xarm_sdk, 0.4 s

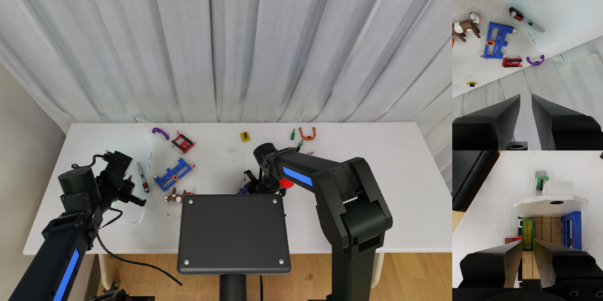R 300 -74 68, -15 24 -96, 83 55 1, 14. L 324 288 210, 75 -9 -65, 33 91 26, 14. Camera 21 13 852, 52 1 -85, 2 -100 0
right.set_servo_cartesian([300.4, -73.6, 68.5, 179.4, -16.7, 123.7])
right.set_gripper_position(139)
left.set_servo_cartesian([323.9, 287.9, 210.0, 158.4, 45.3, 144.4])
left.set_gripper_position(139)

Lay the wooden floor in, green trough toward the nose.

right.set_servo_cartesian([303.0, -72.6, 61.4, 179.0, -16.6, 123.7])
right.set_gripper_position(0)
left.set_servo_cartesian([323.9, 287.9, 210.0, 158.4, 45.4, 144.3])
left.set_gripper_position(138)
